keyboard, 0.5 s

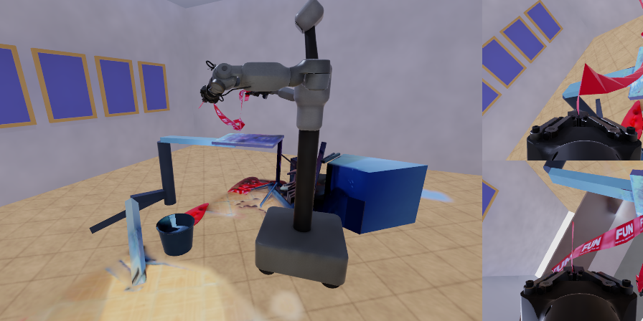R 37 18 1950, -81 11 -58, 55 48 -68, 2. L -187 43 1185, -43 31 85, 77 62 17, 2. Camera 311, 0 29 96, 100 2 0

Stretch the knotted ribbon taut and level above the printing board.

R> d30 f18 w50 i9 e4 l3 x2 L> x2
